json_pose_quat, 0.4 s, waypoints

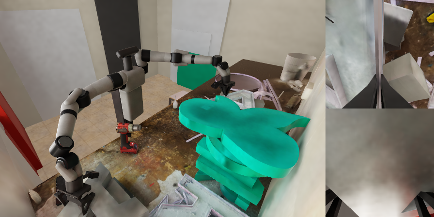R 351 -703 141, 16 -36 -92, 97 25 7, 89. L 612 277 270, 23 -5 -97, -85 49 -22, 4. Camera 793 -752 804, -47 68 -56, 83 56 0
{"right": {"position": [0.351, -0.703, 0.141], "rotation": [0.178, 0.605, 0.770, -0.094], "gripper": 0.089}, "left": {"position": [0.612, 0.277, 0.270], "rotation": [0.086, -0.501, 0.858, -0.079], "gripper": 0.004}}

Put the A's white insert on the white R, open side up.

{"right": {"position": [0.349, -0.695, 0.184], "rotation": [0.177, 0.604, 0.771, -0.092], "gripper": 0.090}, "left": {"position": [0.612, 0.277, 0.278], "rotation": [0.087, -0.498, 0.859, -0.081], "gripper": 0.000}}
